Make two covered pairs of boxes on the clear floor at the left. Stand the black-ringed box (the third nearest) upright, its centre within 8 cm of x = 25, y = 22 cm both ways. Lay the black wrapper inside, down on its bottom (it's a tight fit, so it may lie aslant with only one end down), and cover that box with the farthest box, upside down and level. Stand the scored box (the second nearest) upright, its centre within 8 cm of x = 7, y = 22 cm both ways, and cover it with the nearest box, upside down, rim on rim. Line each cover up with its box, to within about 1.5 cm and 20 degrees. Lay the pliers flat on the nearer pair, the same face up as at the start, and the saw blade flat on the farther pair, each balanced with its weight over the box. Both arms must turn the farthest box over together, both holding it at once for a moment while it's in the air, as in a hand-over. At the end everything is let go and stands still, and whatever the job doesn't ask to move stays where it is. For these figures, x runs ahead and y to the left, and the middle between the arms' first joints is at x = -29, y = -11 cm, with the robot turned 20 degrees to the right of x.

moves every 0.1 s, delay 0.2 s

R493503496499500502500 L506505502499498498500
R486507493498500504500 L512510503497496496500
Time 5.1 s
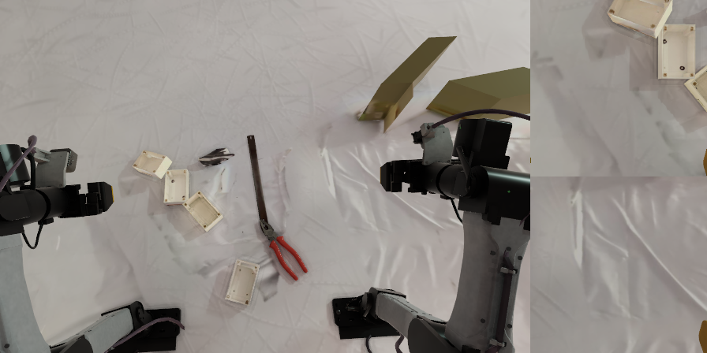C567 R578648313497587550600499508094 L396654300499590544600497508094

R475512487496501506500 L520517506495493493500
R466512482495502508500 L525521509493490492500
R467511481496503508500 L524521511493488492500
R469512481495505508500 L524522511493486492500
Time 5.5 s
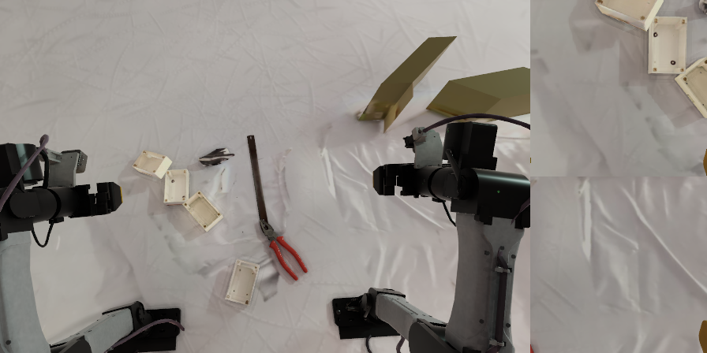C567 R573652311493589546600503509094 L402658300503592540599493510094

R468514480494505508500 L525522511493484493500
R469513482494505507500 L525521510493485493500
R469513482493506506500 L525522511492484494500
R469514482493507506500 L526523511492483495500
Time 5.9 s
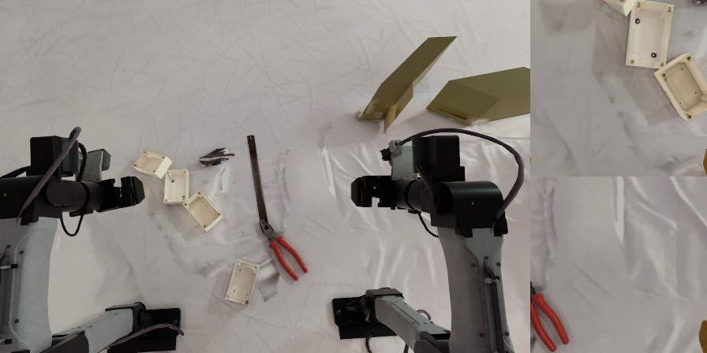C567 R561657305485591539599512508094 L411665303507595532597486520094

R471514482494507505500 L525523511492484496500
R471514482494507504500 L525524510492483497500
R470513483494507503500 L525524511492483498500
R472513485494508503500 L525523510492484498500
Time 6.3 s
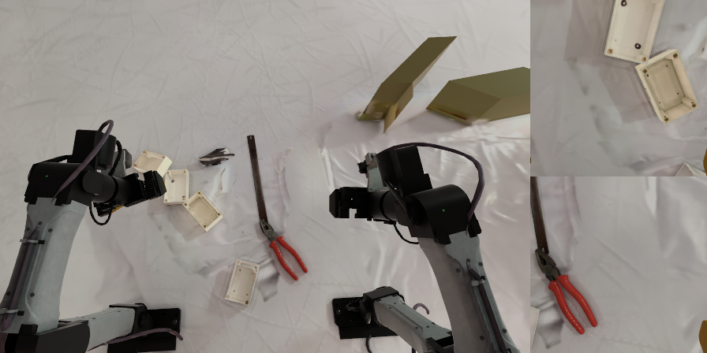C567 R549662298481593530598519505094 L421673305509597523593484533094

R472513486494509503500 L525524511492484499500
R471515486494509502500 L526524511492483500500
R472515486494508501500 L525521512493484501500
R471517486493508500500 L526520513494484502500
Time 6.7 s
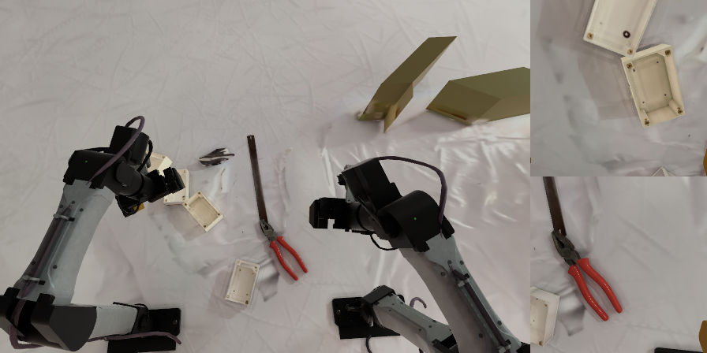C567 R538667292478595524597522501094 L430681307509599513588486546094

R469517486493508499500 L528517516496484503500
R471516487494508499500 L527514518498484503500
R471517487494508499500 L524512518499485503500
R470517486495508498500 L521510517500486503500
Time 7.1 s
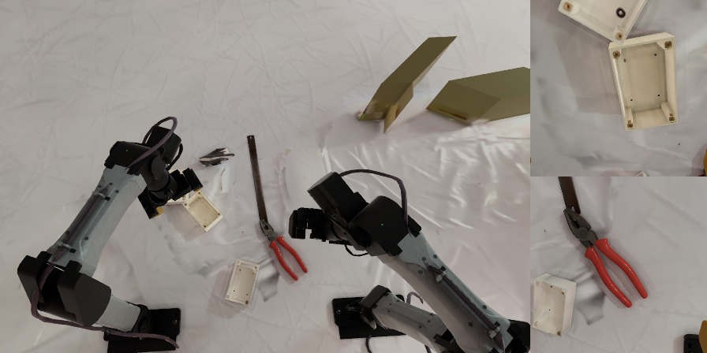C567 R527672286478596516597523497094 L439691308505600501582495558094

R471517487495508498500 L519507516501488503500
R471517487495508497500 L513502513502492502500
R470518486495508497500 L507498511504494501500
R470516487496507497500 L503495510504496501500
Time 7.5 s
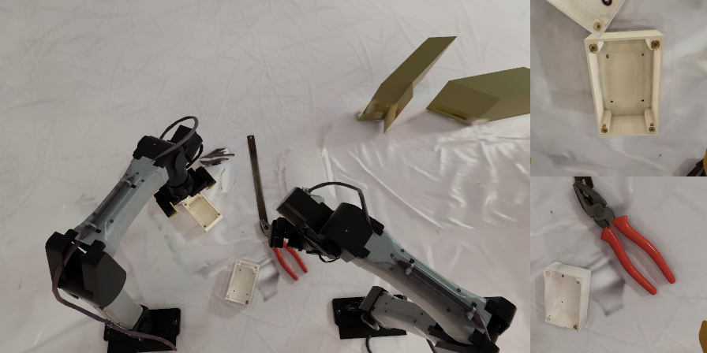C567 R516678280480598509597521492094 L445696311502600496575501566094

R468515487497507497500 L502494510504498501500
R466513488498507497500 L503494510504499501500
R465509489499507498500 L503495509504499501500
R464507491500507499500 L502497506
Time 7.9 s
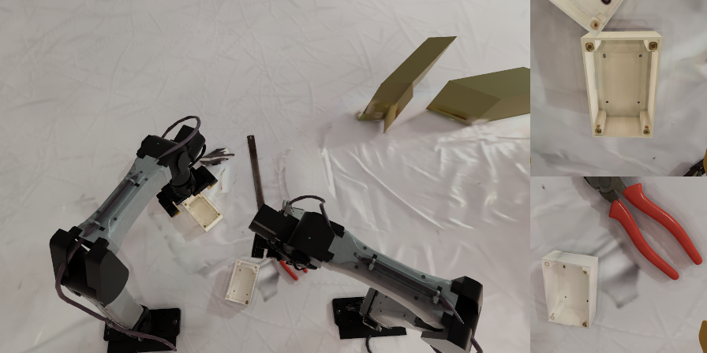C567 R507685273486599502598514486094 L446696311502600497573501569094

R466505492501507499500 L501498504
R469505494501506499500 L500499503
R473503496502505500500
R480499500503504501500
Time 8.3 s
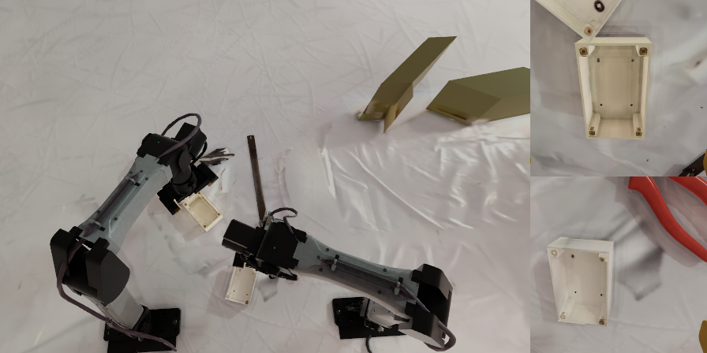C567 R497690268491600499598509482094 L447695313501600499572500570094

R482497500503503501500
R483497501503503501500
R483499500503502501500
R486499500503501501500
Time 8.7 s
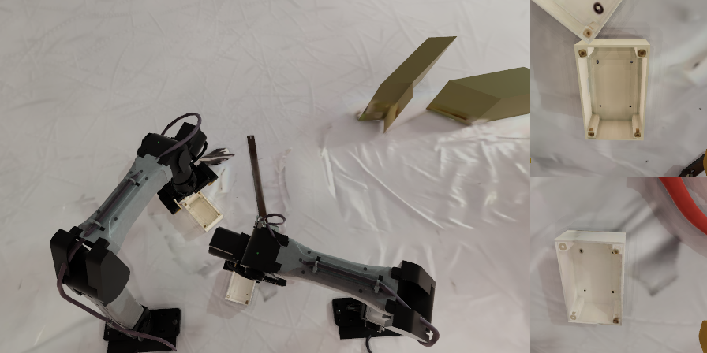C567 R492692266493600498597507478094 L447695313501600499572500570094

R486498500503501501500
R485497501503501501500
R484498501503501501500
R487498502503501501500
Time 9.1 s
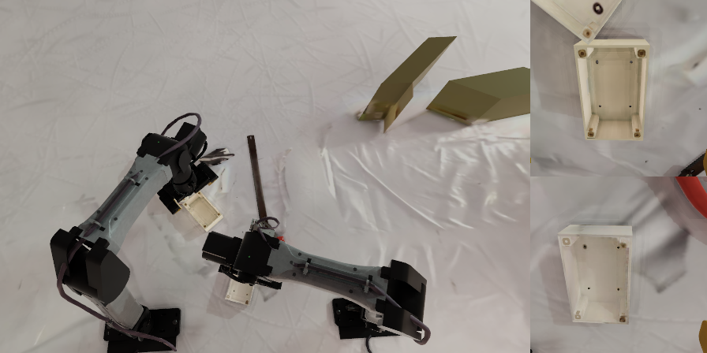C567 R490694264494600497597505477094 L447695313501600500572500570094

R490497502503501501500
R491495503503500502500
R492494504503500502500
R492495504503500502500
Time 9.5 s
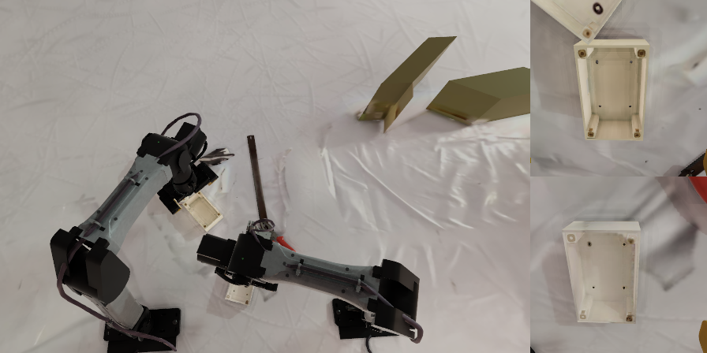C567 R488695263495600497597504476094 L447695313501600500572500570094

R492495504503500502500
R493495504503500502500
R495496503503500501500
R497498502
R498499502
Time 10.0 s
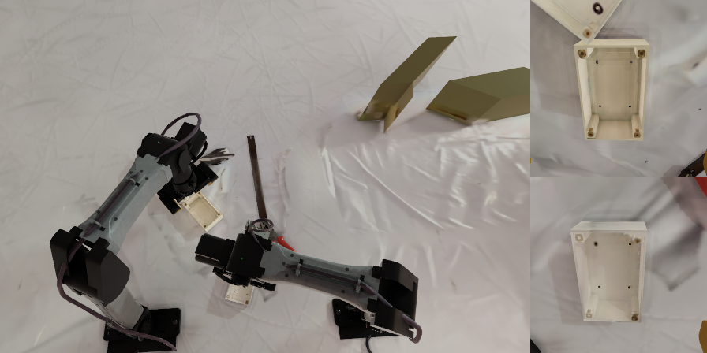C567 R487694264494600498597506476094 L447695313501600500572500570094

hold
hold
hold
hold
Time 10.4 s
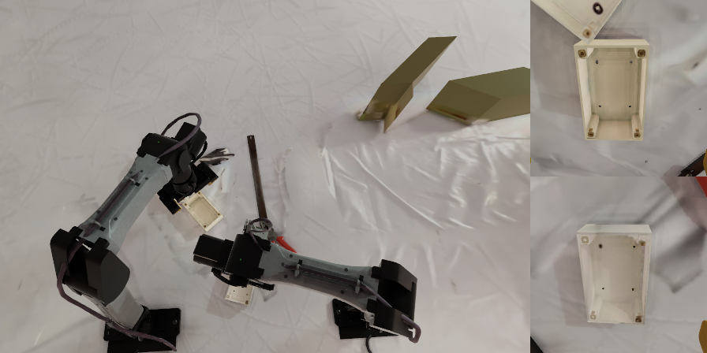C567 R486694264493600500597506476094 L447695313501600500572500570094

L501508498
L502515497
L501530490
L500539485
L499534484
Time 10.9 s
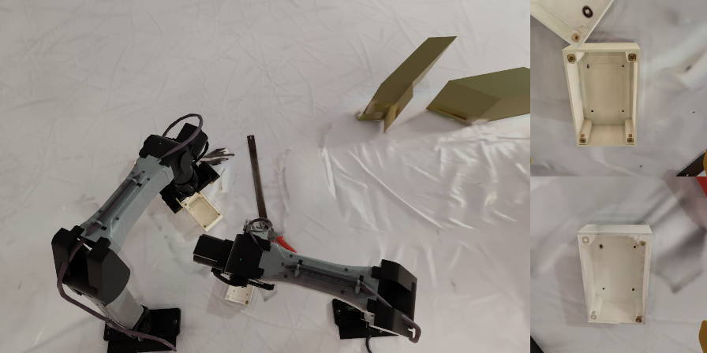C567 R486693264493600500597506476094 L448698315502600502572497569094

L498529486
L499526489
L498524489
L498517490
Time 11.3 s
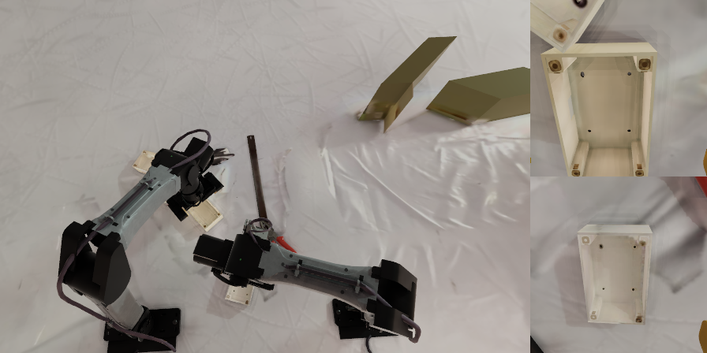C567 R486693264493600500597506476094 L448710312501600501573498569094

L497515491
L497516493
L497517492
L497516492497498501500
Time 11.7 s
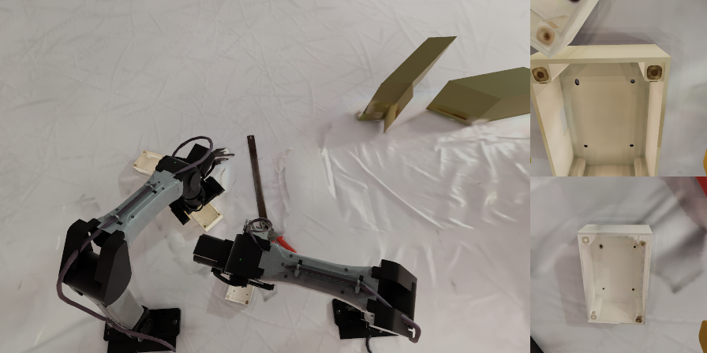C567 R486693264493600500597506476094 L449715312502600502573497569094

L497513491497498501500
L497513491497498501500
L497513492497499501500
L497514492497499501500
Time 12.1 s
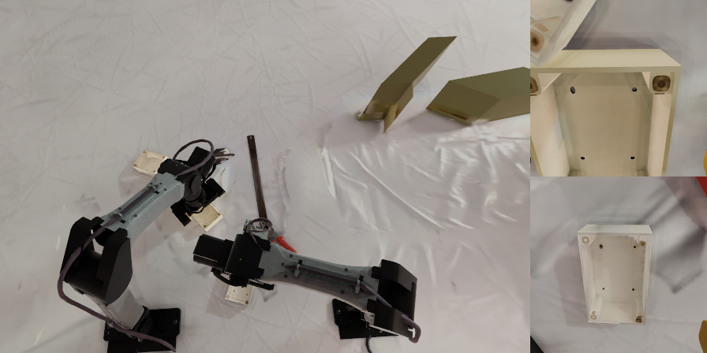C567 R486693264493600500597506476094 L449718312502600502572497569094

L497514492497499501500
L497511492497499501500
L497509492497499501500
L497507492497499501500
